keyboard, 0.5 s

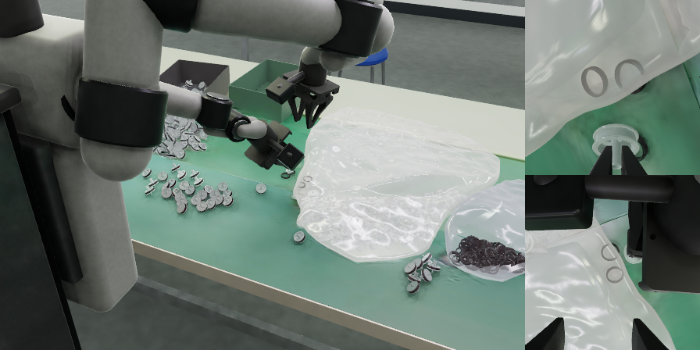R 88 504 969, -11 99 3, -68 -9 72, 32. L 54 640 1009, 50 82 28, -65 57 -50, 4. Camera 692, 0 55 83, 100 0 0

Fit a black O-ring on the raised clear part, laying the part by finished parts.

R> d2 r1 s1 i1 q2 l1 L> d1 f9 w1 x4
